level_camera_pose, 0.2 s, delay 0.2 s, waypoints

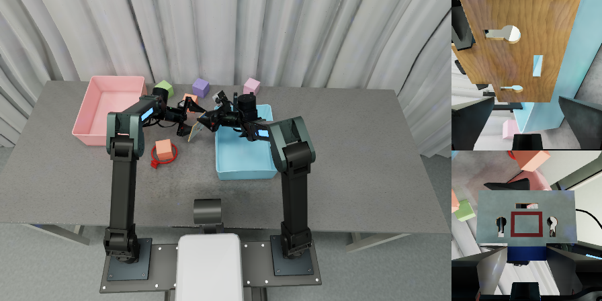R -74 776 576, -93 25 27, -36 -44 -82, 50. L -85 841 607, 94 33 2, -31 89 -34, 86. Camera 993, 1 87 49, 100 -1 0
R482694394407525527464456418050 L479710402594533502469589466086

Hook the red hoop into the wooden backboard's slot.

R492686402423545545438459433008 L464708399588548497453585478076
